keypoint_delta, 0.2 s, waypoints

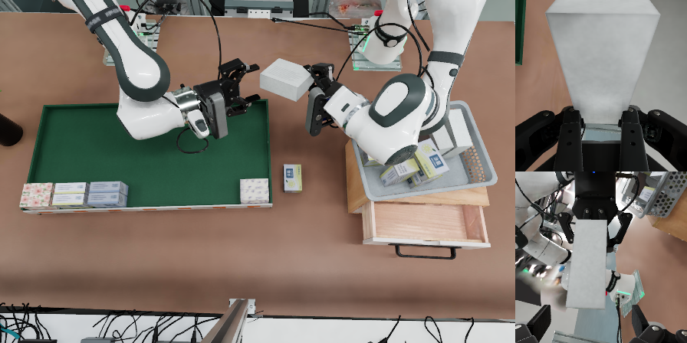R 1 700 486, 88 17 44, 2 92 -39, 88. L 132 706 513, -46 35 82, -1 -92 39, 34. Camera 1071, 0 95 32, 100 0 0

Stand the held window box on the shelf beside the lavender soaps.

R507497496497503506495504506 L501500501500533486499470512
